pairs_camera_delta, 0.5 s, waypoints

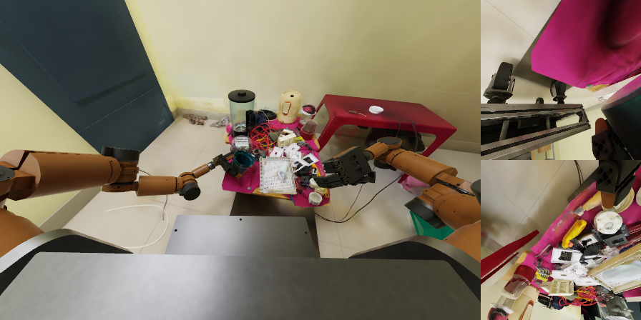R 446 99 694, -14 32 94, 98 15 9, 74, tips -94 -69 153, -119 -144 155, -96 -164 151, -37 -90 42, -19 -109 34. L 13 63 763, 64 76 -15, 52 -28 81, 44, tips -97 53 164, -120 139 136, -77 139 145, -37 90 41, -18 108 33. Base. Camera 693, 0 -67 -74

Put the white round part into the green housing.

R: position x=-5 y=+0 z=+20 rotation rx=+4.3 ry=-2.6 rz=-1.4 grip=-1 thumb thumb_x=+0 thumb_y=-1 thumb_z=-1 index index_x=+0 index_y=+0 index_z=+0 middle middle_x=+0 middle_y=+0 middle_z=+0 ring ring_x=+0 ring_y=+0 ring_z=+0 little little_x=+0 little_y=+0 little_z=+1 | L: position x=+0 y=+0 z=-1 rotation rx=-0.2 ry=-0.1 rz=-0.3 grip=-6 thumb thumb_x=+0 thumb_y=+0 thumb_z=+0 index index_x=+0 index_y=+0 index_z=+0 middle middle_x=+0 middle_y=+1 middle_z=+0 ring ring_x=+0 ring_y=+1 ring_z=+1 little little_x=+0 little_y=+1 little_z=+1 | base forward=+0 left=+0 turn_left=+0.0
